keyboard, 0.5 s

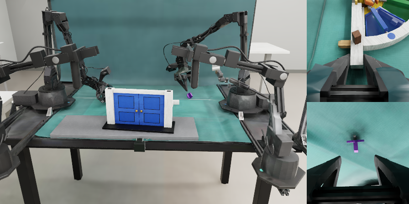R 200 429 1312, 24 95 -20, 75 -5 66, 49. L -178 462 1202, 83 56 -1, -2 1 -100, 19. Camera 477, 0 36 93, 100 0 0

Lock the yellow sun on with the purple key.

R> d4 r2 s4 i14 q1 j16 L> x6
